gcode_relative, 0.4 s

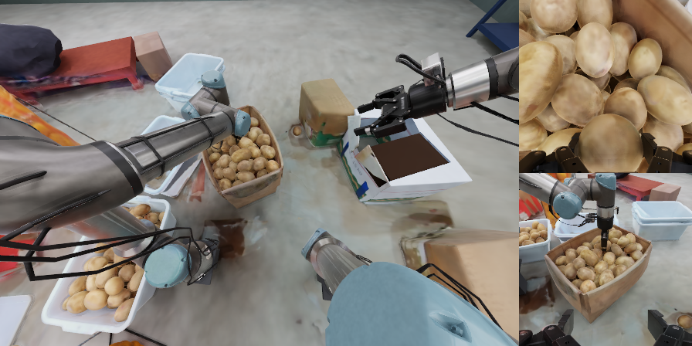R 435 -232 598, 19 68 -71, 96 -28 0, 87. L 562 223 325, 0 0 -100, 34 94 0, 73. Camera 74 9 941, 44 7 -89, 9 -99 -4

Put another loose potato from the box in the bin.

T1 G91 G1 X0.0 Y0.0 Z0.0 A0.0 B0.0 C0.0 S86.7
T2 G91 G1 X-0.1 Y0.0 Z26.5 A0.0 B0.0 C0.0 S32.2
